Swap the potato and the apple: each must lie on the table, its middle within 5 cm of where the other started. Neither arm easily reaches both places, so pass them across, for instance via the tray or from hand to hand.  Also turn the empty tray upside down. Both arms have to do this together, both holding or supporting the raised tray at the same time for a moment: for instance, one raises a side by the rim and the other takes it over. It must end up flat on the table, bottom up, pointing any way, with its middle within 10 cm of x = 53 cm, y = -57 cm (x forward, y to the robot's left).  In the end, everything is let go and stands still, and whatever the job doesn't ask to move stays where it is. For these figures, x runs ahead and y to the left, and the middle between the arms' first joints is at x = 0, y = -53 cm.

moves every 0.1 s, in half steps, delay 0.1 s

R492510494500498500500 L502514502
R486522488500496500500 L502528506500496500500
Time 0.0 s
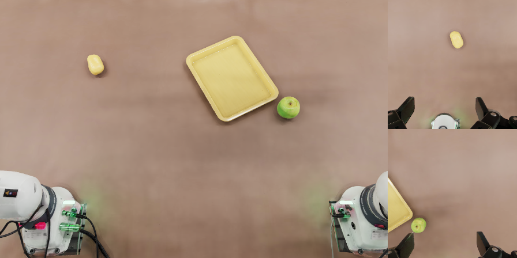C569 R643644405496600496600504493084e638590290 L387638403499599488600501500084e375590294

R470544478500492500500 L504556510502492500500
R456560469502488500500 L506580516504488500500
R449568459504486500500 L508590516504488500500
R447570449506484498500 L508596512504488500500
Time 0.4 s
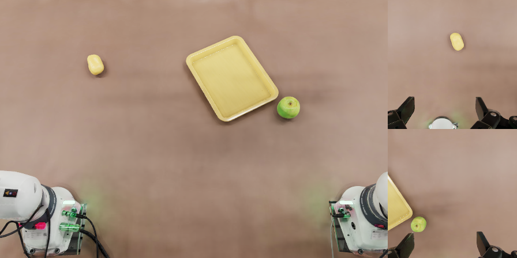C569 R639650404496600494600504496084e637590289 L387645405499599489600501503084e375590295

R449568443506484498500 L510596512504486500500
R449568439506484498500 L510596512506486500500
R463550449506488498500 L510572508504488500500
R465552450506488500500 L510572508504490500500
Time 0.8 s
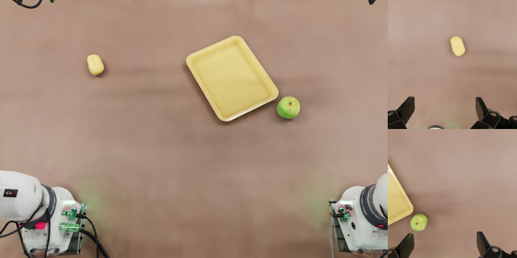C569 R631661399497600494600503503084e636589283 L388660407500599490600501509084e375590295

R463556453506486500500 L512574510504488500500
R457564451506484500500 L512584514506488500500
R463550459504488500500 L512570510504490500500
R459552457504488500500 L512574510504490500500
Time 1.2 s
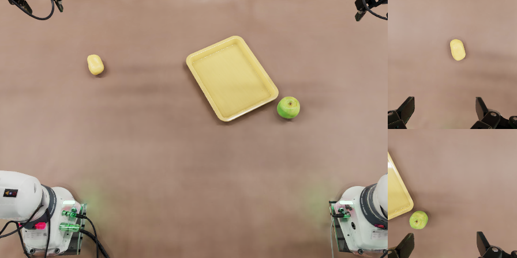C569 R625670393498600495600503509084e636588278 L389671409500600491599501514084e375590296

R457554457506488500500 L512576514504488500500
R453560453506486500500 L512584516506486500500
R461548459506488500500 L510570512504490500500
R461550457506488502500 L510574512504490502500
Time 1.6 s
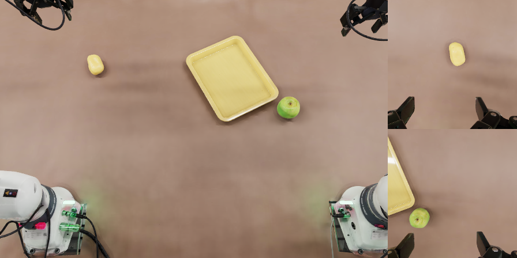C569 R619679389499600495599502514084e635588275 L390683411501600492598501520084e375591298

R459552457506486502500 L510576514504488502500
R453560453506486502500 L510584516506486502500
R459546459504488502500 L508568512506490502500
R457548459504488502500 L506572512504490502500
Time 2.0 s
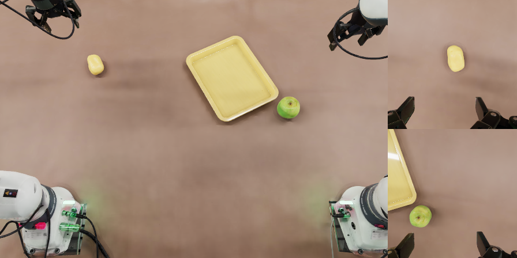C569 R613688384500600496598501520084e634588273 L391695413501600494597500525084e376592302

R455550459506488504500 L506576514504490502500
R451560457506486504500 L506584516506488504500
R459548461506490504500 L504570514504490504500
R459550459504488504500 L504574514504490504500
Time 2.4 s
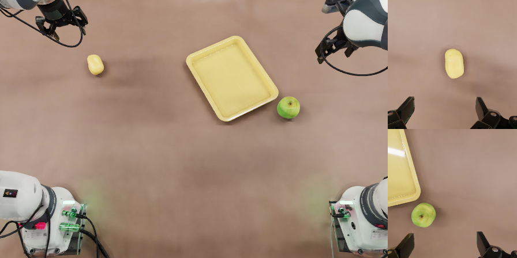C569 R607698379501600496596500526084e634588272 L392707414502600495595500531084e376594307

R457552461504488504500 L504576516506490504500
R453560459504488504500 L504584516506488504500
R462550467504490504500 L502570512504492504500
R460556467504490504500 L502572510504492504500
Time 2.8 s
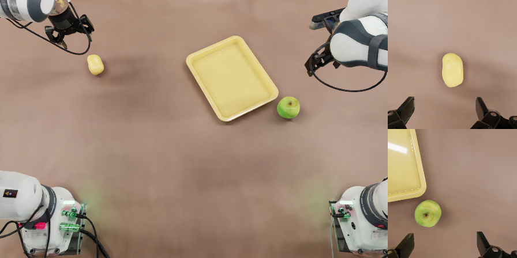C569 R601706374501600497595500532084e633588272 L393718416502600496593500536084e377596312

R458562469502488504500 L500572512506490504500
R452574467502488504500 L500580512506488504500
R460562473502490504500 L500564508504492504500
R460566475500490504500 L498552508504494504500
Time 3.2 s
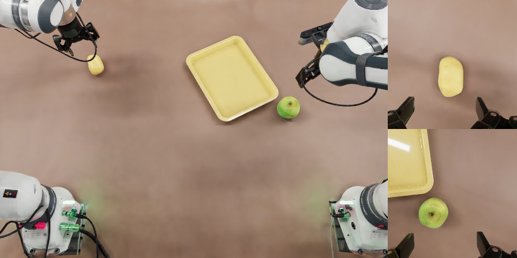C569 R596715369501600499593499538084e632588274 L394730417501600498592500540084e378599318

R464566477500490502500 L496536508504496504500
R464568479502490502500 L494526508504496504500
R466566478502490502500 L494520506504496504500
R476546484502494502500 L494514504504496504500
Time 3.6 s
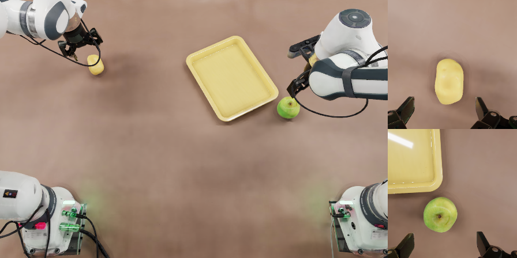C569 R591725366501600499590500543084e630589279 L395736418501600498591500542084e378602322

R484538490502494502500 L494508504
R488530494 L494502504
R490530496502496500500 L492500502
R492528494 L492498502
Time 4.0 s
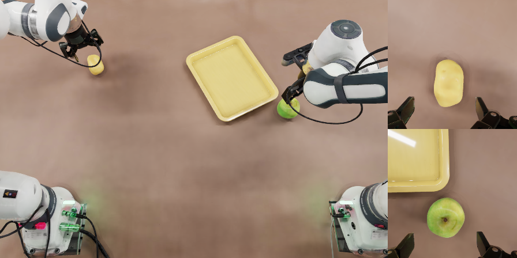C569 R588731364500600499589501545084e629589283 L395738418501600498590499544084e379602323

R492526494502494498500 L492500502
R494524496504494498500 L496500502
R494522496504496498500 L498500500
R496520496
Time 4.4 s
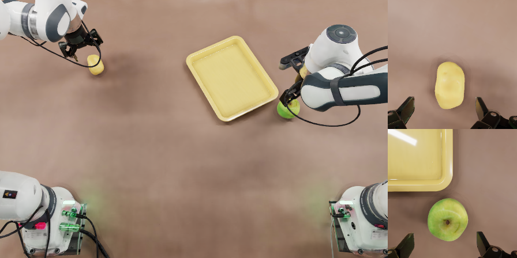C569 R587734364500600499588501547084e628590286 L394738419500600499590500544084e379602323

R496516496502498500500
R498514498
R498510498
R498506498
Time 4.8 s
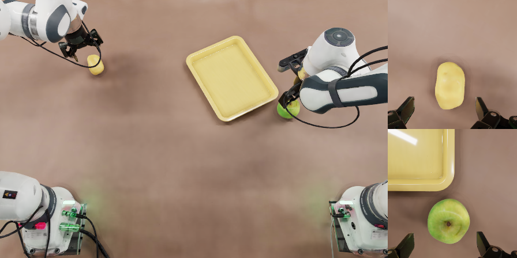C569 R587736363500600498588501548084e627590288 L394738419500600500590500544084e379602323

R498504500
hold
hold
hold
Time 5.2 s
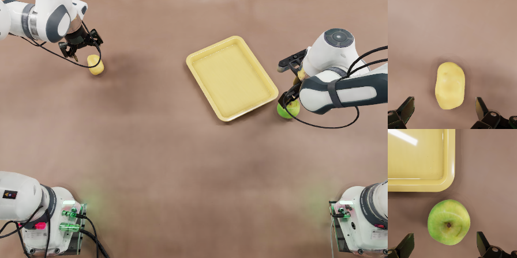C569 R587737363500600499588501548084e627590288 L394738419500600500590500544084e379602323

hold
hold
hold
hold
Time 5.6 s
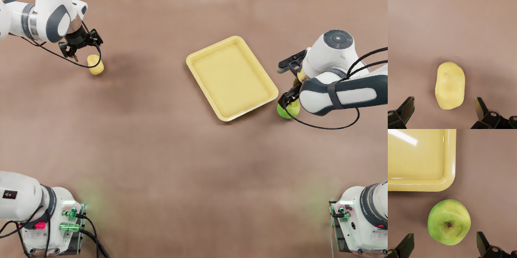C569 R587737363500600499588500548084e627590288 L394738419500600500590500544084e379602323

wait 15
R500504500 L500508500
R500508502 L502514502
R500520504 L504534506500502500500
R500532508 L508552512
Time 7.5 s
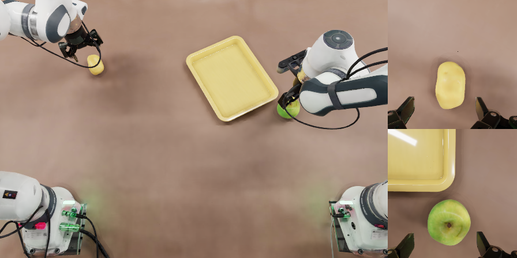C569 R587737363500600500588500548084e627590289 L394738418500600500590500544084e379603323

R502548508 L508572514
R502558506 L510588518
R504566506 L508596518
R506572506 L508596518
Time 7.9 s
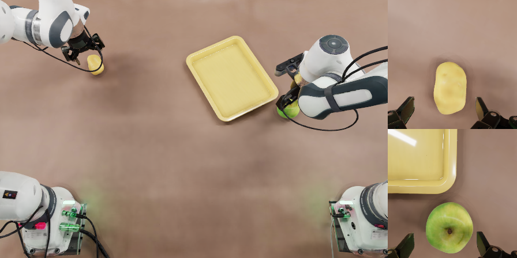C569 R586743363500600500587500549084e626592294 L394744418500600500590500543084e379604325

R506570508 L506578518
R504568508 L504562520
R502552510 L504540524
R500538510 L504526526
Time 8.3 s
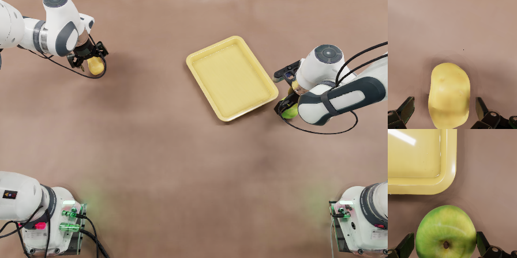C569 R587752363500600500587500548084e624595303 L394754417500600499590500543084e380608330

R500522510 L502520526
R500510510 L502518524
R500504510 L502520522500500500460
R500500508 L502520518500500500460
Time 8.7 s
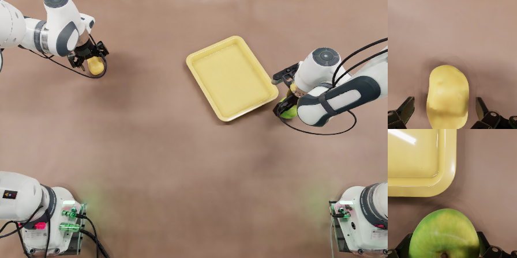C569 R587756363500600499588501548084e624597307 L395754418500600500590500543084e380609331

R500502508 L502518514500502500460
R502502506 L500512508500502500460
R502502504 L500506504500502500460
L498508502500500500460
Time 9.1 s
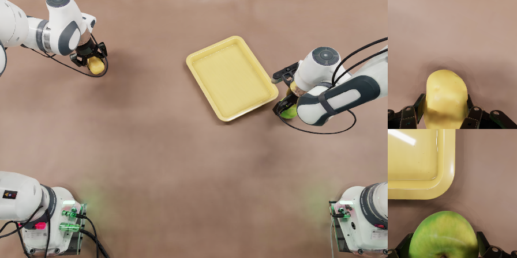C569 R587756364500600500588500548084e624597307 L395756420500600500590500543055e380611333

L498506500500500500460
L498506500500500500460
L498506500
L498506500
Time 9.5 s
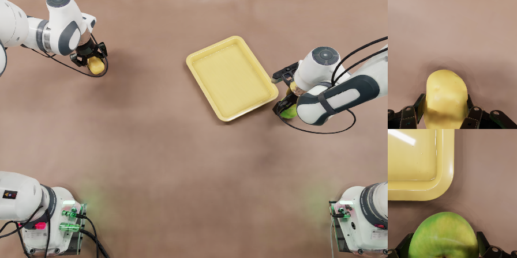C569 R587756365500600500588500548084e623597308 L395756420500600500590500543055e380611333

L498506500
L498506500
R500500498500500498460 L498506500
R500500498500500498460 L498506500
R500500498500500498460 L498506500
R500500498500500500460 L498506500
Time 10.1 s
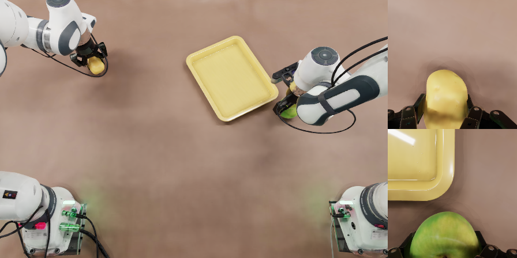C569 R587756365500600500588500548078e623597308 L395756420500600500590500543055e380611333

R500500498500500500460 L498506500
R500500498500500500460 L498506500
L498506500
L498506500
L498506500
L498506500
L498506500
L498506500
R500478498 L500486500500502500490
R500458498500498500490 L500464500500504500490
R490416504500494500490 L508422492500510500490
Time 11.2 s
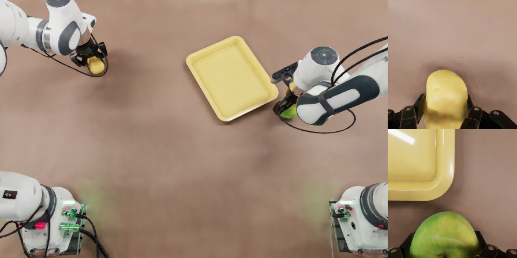C569 R587756365501600500588500548078e623597307 L395755420500600500590500543055e380610332

R482376508500492502490 L514380482498514500490
R458354521502490502490 L535354456498518500490
R440350529502490502490 L557340431498518500490
R452394519502492502490 L547376431498516500490
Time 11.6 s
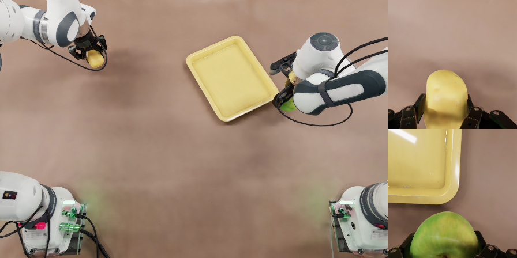C569 R582742368502600499586499551078e625594299 L398744422500600501592500539055e381607328

R444432521500492504490 L551412415498514500490
R436464523498492504490 L549444409496512500490
R424476531496492504490 L557460403496512500490
R434484525496494504490 L543468419496508500490
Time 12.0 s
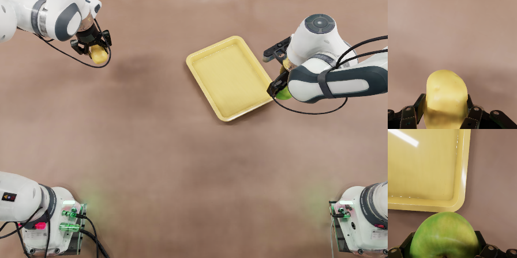C569 R575730372502600502584497554078e625592293 L407732416500600501594500533055e382600319

R428492533496494504490 L547470417498508500490
R423500537496496502490 L549470415498508500490
R413502543496494502490 L557472409500510500490
R426504535 L545472419500508500490
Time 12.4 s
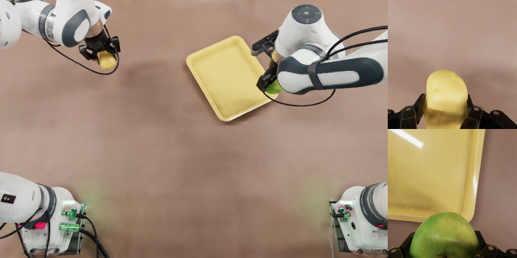C569 R565728377501600501582498557078e623594298 L416732408500600500596500529055e383598315

R423506537 L547472417500508500490
R423504541498496500490 L549474417502508500490
R413502545498494500490 L555476413502508500490
R427502537 L543478425502506500490
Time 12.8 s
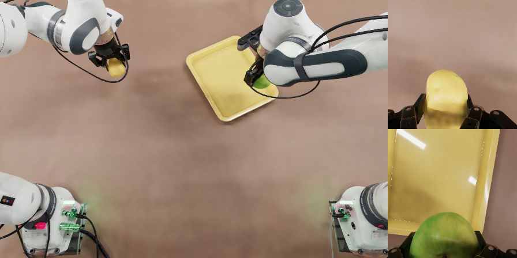C569 R555728383501600501581499559078e619597305 L426731400500600499597500525055e385597311

R423504539498494502490 L545478425502508500490
R421504541498494502490 L545478425502508500490
R413504547498494502490 L553478419504510500490
R427502537 L539478429504508500490
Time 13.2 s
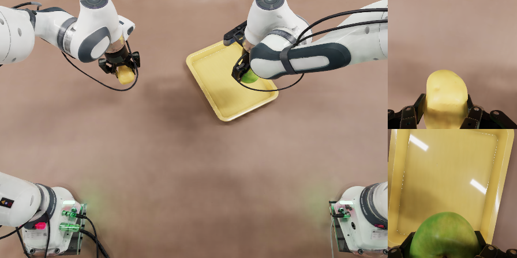C569 R545728389501600501579499561078e615602312 L436731392500600498598500521055e387596308

R425508539498496500490 L541476425504508500490
R423514541498496500490 L543476425504508502490
R415518547498494500490 L549476421504508502490
R427516539 L537478431504506500490
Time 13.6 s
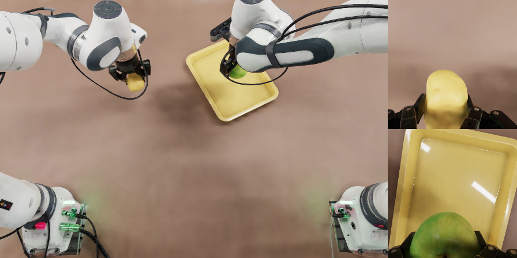C569 R535729394501600501577499563078e610608318 L445731384500600499599500517055e388595306

R435528537498496502490 L539478429502508500490
R440538535498496502490 L539478429502508500490
R442546535498494500490 L547478423502508500490
R452538527 L535480434502508502490
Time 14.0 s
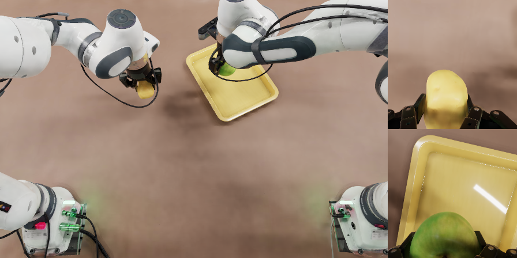C569 R526733399501600501576499565078e605615324 L455731376501600499599500513055e390595304

R462532519 L537480429502508502490
R472526512 L537480429502508502490
R480522510 L545482425502508502490
R486512506 L531482438502508502490
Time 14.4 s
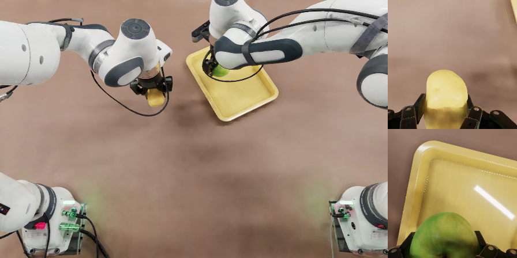C569 R521740402501600500575499566078e601622328 L464730368501600499600499509055e392595303

R488506504 L535484436502508504490
R490500502 L539484437502508504490
R492496502 L547484431502508504490
R492494500 L537486443500508502490
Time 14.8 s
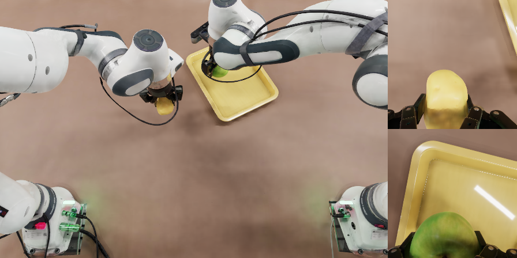C569 R521741402501600500575499566078e600623329 L473730360501600500600499505055e394595301

R492494500 L543488443500508502490
R492496500 L547490445500508504490
R494498498 L557492439500508504490
L547494447498506504490
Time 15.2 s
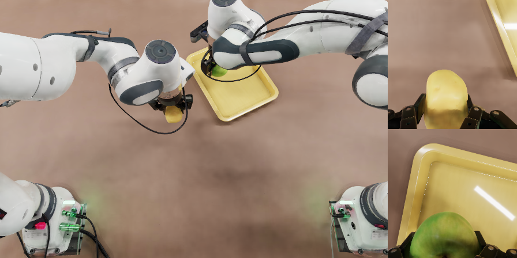C569 R520741402501600500575499566078e600623329 L481729352502600500600498501055e396595299

L551500445498508504490
L553502447498508504490
L561504441498510504490
L549504451498508504490
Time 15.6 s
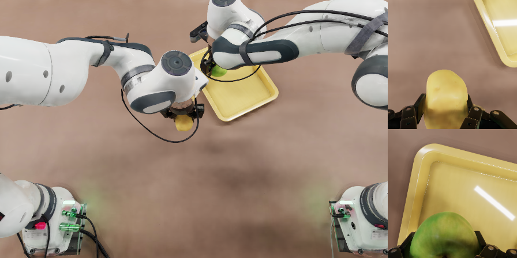C569 R520741402501600500575499566078e600624329 L490729344501600500600499497055e400596300

L549514449498508504490
L547522451498508502490
L547528453498508502490
L541526457498506502490
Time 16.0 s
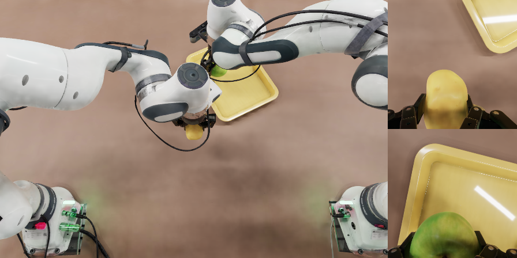C569 R520741402501600500575499567078e600624329 L498732337501600500600499493055e405599302

L534528468500506502490
L526528476
L518526484500504500490
L514522488
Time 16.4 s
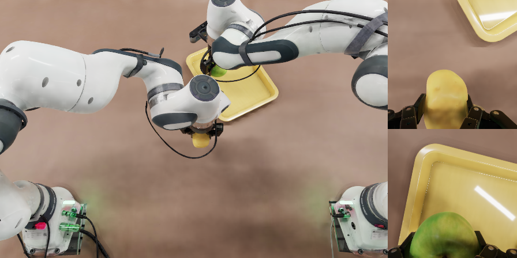C569 R520741402501600500575499567078e600624329 L503737332500600500600500491055e409602304

L510516490500504500490
L508512492
L508510492
L506506494
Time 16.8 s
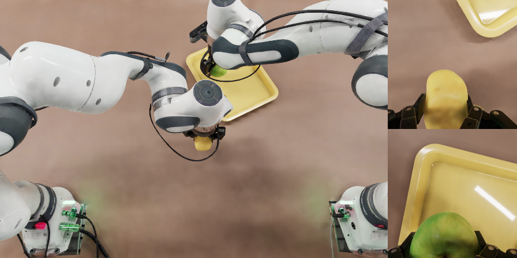C569 R520741402501600500575499567078e600624329 L505741331500600499599500489055e412604306

L504506496500504500490
L500506498
hold
hold
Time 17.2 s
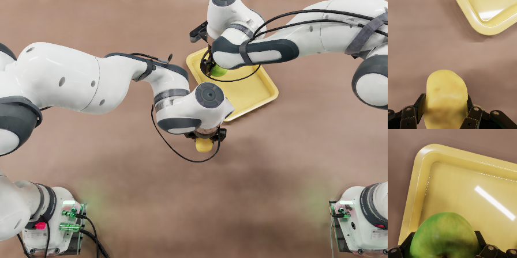C569 R520741402501600500575499566078e600624329 L506742330499600499599501489055e413605307

L500496498
L500492498
L498492498
L498494498
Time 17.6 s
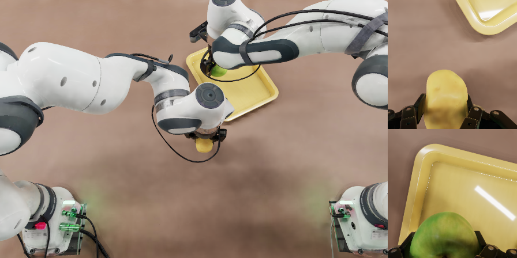C569 R520741402501600500575499566078e600624329 L506743330500600499599500488055e413606307

L496494500
L496494500
L496494500
L496494500
L496494500
L496494500
L496494500
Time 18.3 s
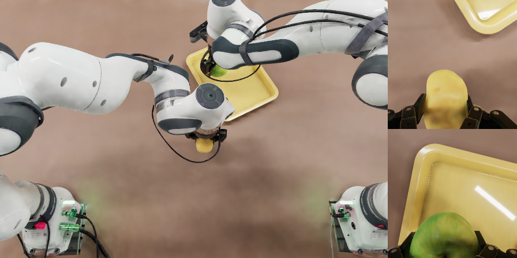C569 R520741402501600500575499566078e600624329 L506743330500600499599500488055e413606307

L496494500
L494496500
L494498498
L494500498
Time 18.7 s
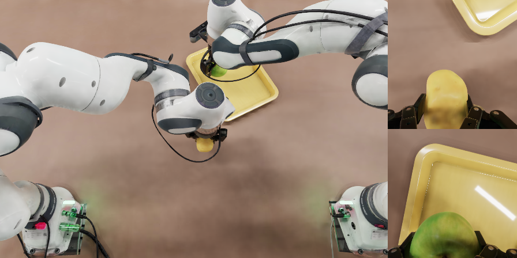C569 R520741402501600500575499566078e600624329 L506742330500600500599500487055e413605307

L492502496
L494502498
L494502498
hold
hold
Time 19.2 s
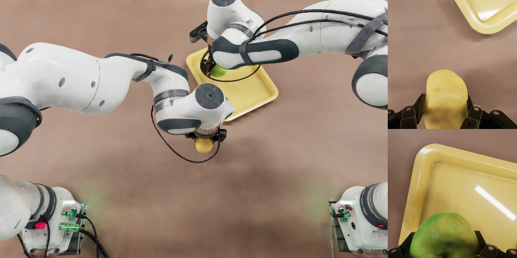C569 R520741402501600500575499566078e600624329 L506742330500600500599500487055e413605307

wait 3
R502510500500498502490 L500510500
R502520500 L500520500
R502544500 L502544500
R500564502 L506566500
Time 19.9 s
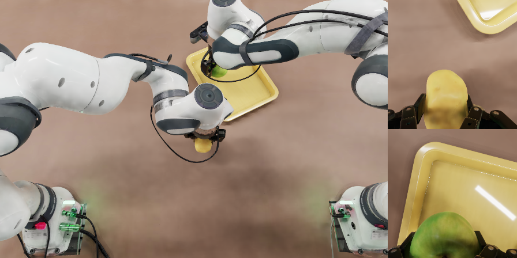C569 R520742402501600499574500567078e600624330 L505743330499600500599501487055e413605307

R498570504 L510576500500498498490
R498568506 L516584498
R498550510 L520572496
R498532512 L522560496
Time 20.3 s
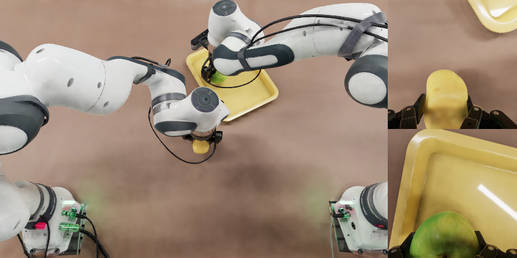C569 R520751401500600497574502567078e599628332 L503750330499600499599501487055e415607308

R498514514506498500490 L522542498
R498504516508498500490 L524528502
R498500516508498498514 L524522502502498498530
R498500516508498498506 L524520502502498498530
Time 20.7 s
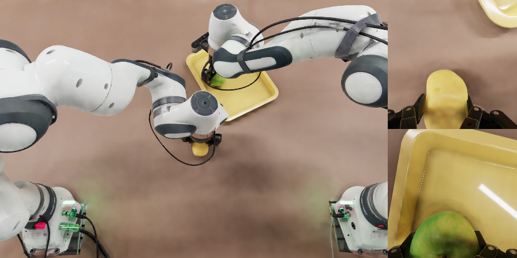C569 R520754400499600497575503567078e599630333 L503753330499600499599501487055e417609310

R498500514506498498506 L524520502502498498530
R498500514506498498500 L524520502502498498524
R498500514506498498500 L522520502502498498511
R498502512506498498500 L518518500
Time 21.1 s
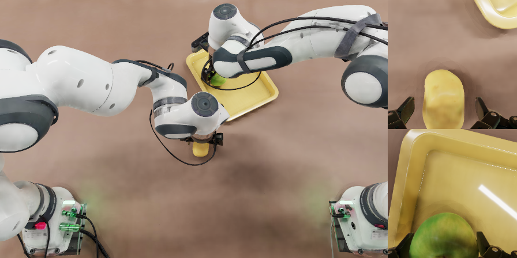C569 R520754401499600498574502567084e599630333 L504754330500600500599500487084e417610310

R498502508 L510514500
R500504504 L504506502
R500502502
L498494502
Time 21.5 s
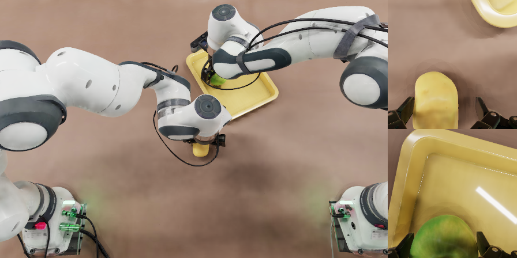C569 R520754402500600500573500568084e598630332 L506757330500600500599500488084e419612311

L496492500
L496494500
L496494498
L496494498
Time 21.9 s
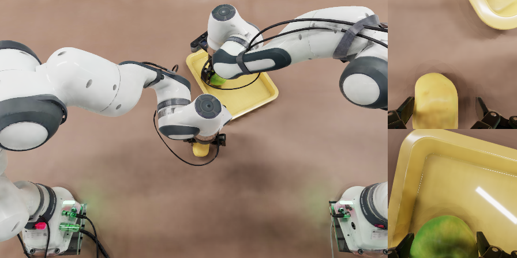C569 R520754402500600500574500568084e598630332 L506757330500600500599500488084e419612311

R500486498 L496480498
R500472498 L496466498
R502440498500502500500 L494432500
R504408494498504500500 L490404498500502502500
